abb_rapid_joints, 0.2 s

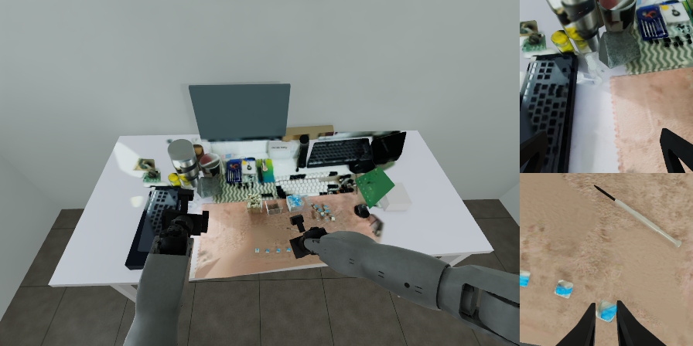R joints -40 -29 84 69 -84 -32 -29, 561 -86 35, 32 11 -94, 34 -94 0, 17. L joints -6 8 1 -98 0 41 0, 593 294 218, 77 10 -63, 0 -99 -15, 89. Torso joints -100. Base. Camera 158 61 943, 64 0 -77, 0 -100 0
T_ROB_R: MoveAbsJ [-39.7,-29.4,83.8,69.5,-84.0,-31.6,-28.9], vmax, fine, tool0;
T_ROB_R: g_MoveTo 16.7;
T_ROB_L: MoveAbsJ [-6.0,8.1,0.7,-97.8,-0.3,41.2,-0.4], vmax, fine, tool0;
T_ROB_L: g_MoveTo 89.4;
Set_torso [-100.0];
Set_base [0.0,0.0,0.0];

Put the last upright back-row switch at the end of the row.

T_ROB_R: MoveAbsJ [-39.6,-28.7,83.8,67.8,-83.4,-31.1,-28.0], vmax, fine, tool0;
T_ROB_R: g_MoveTo 0.0;
